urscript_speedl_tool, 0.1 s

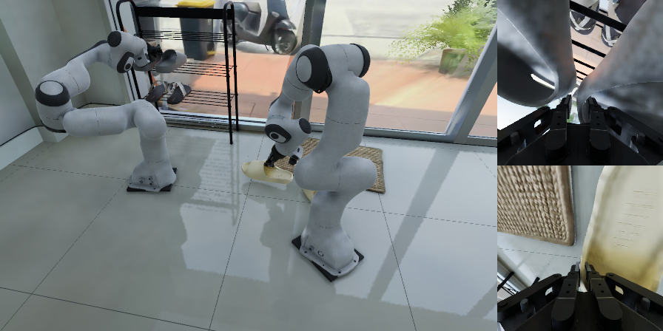R 94 801 1115, -40 83 40, -31 29 -91, 7. L -488 424 1593, 28 42 86, -91 40 10, 24. Camera 894, 0 59 81, 100 0 0

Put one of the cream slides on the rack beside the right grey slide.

speedl(in_tool([-0.055, -0.043, 0.035, 0.04, 0.05, 0.22]), a=5) # right
rq_move(255) # right
speedl(in_tool([0.000, 0.000, 0.000, 0.00, 0.00, 0.00]), a=5) # left
rq_move(182) # left
